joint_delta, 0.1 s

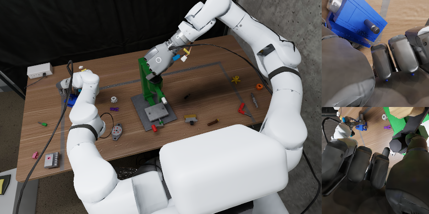R joints 31 -43 -61 -95 -53 78 7, 487 -11 356, 56 10 -82, 19 -98 1, 38, tips -65 -138 233, -61 -187 234, -30 -144 134, -9 -147 131, 10 -154 122. L joints -12 19 83 -29 22 43 -34, 701 420 48, -26 18 -95, 56 83 0, 95, tips -74 115 223, -77 229 222, -30 153 127, -9 155 124, 10 161 115. Camera -82 119 993, 52 -14 -84, -27 -96 0

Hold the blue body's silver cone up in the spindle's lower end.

R500500500500500500500502t500500500i500500500 L505488496528494486513500
